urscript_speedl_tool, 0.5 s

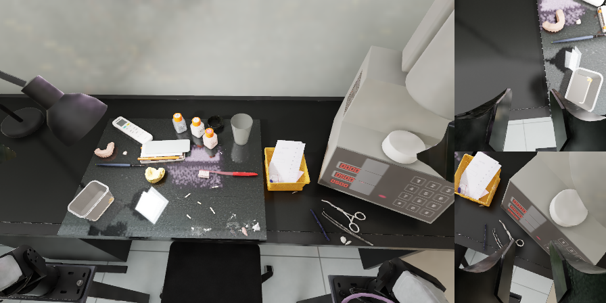R 372 350 246, -20 56 81, 93 -15 33, 42. L -533 418 307, 9 65 76, 99 5 -16, 46. Camera 663, -2 81 58, 100 2 0

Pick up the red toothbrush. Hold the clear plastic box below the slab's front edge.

speedl(in_tool([0.034, -0.084, 0.082, 0.43, -0.15, -0.28]), a=5) # right
rq_move(134) # right
speedl(in_tool([-0.050, 0.063, 0.004, -0.06, -0.05, 0.09]), a=5) # left
rq_move(121) # left
